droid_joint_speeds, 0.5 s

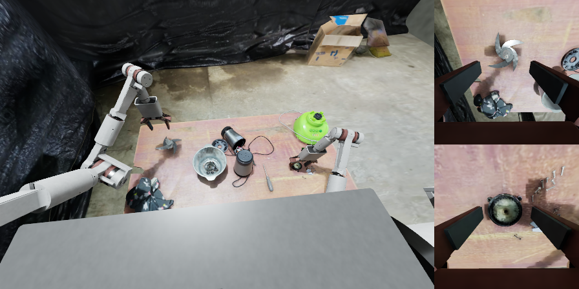R joints 103 -80 -66 -97 4 113 -19, 398 -492 18, 0 0 -100, -8 -100 0, 77. L joints -126 -91 125 -91 -22 121 -41, 606 241 190, 0 1 -100, -1 -100 -1, 78. Torso joints 558. Base. Head -6 59. Camera 116 -7 804, 51 -5 -86, -10 -100 0

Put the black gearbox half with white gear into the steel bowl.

[-0.01, -0.01, 0.00, 0.01, 0.00, -0.02, 0.00, 0.53, 0.00, 0.00, 0.00, 0.00, 0.00, 0.00, 0.00, 0.00, 0.000, 0.000, 0.000, 0.000, 0.00, 0.00]
